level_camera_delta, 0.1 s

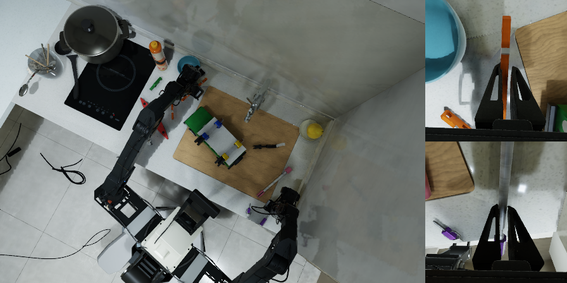R 278 1429 -89, -4 100 -4, 77 0 -64, 9. L -61 1387 485, 34 87 36, 68 3 -73, 8. Camera 1458, 1 99 16, 100 -1 0

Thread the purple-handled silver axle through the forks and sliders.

R474486512503480500491 L500500500500500500492
